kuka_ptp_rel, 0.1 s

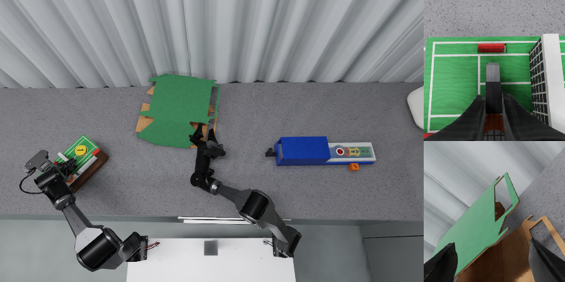R joints 58 122 -82 75 -65 -1, 450 7 92, 99 -8 -7, -11 -69 -72, 61. L joints 41 82 -73 6 53 -11, 268 557 130, 34 41 -85, 76 -65 -1, 14. Camera -1 -4 1056, 38 -1 -92, -3 -100 0

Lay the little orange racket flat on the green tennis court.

R: PTP_REL {A1 -0.66, A2 1.11, A3 -1.70, A4 -0.26, A5 -0.08, A6 -0.43}
R: GRIP(61.2)
L: PTP_REL {A1 -0.08, A2 0.02, A3 0.66, A4 0.21, A5 -0.84, A6 -0.19}
L: GRIP(0.0)
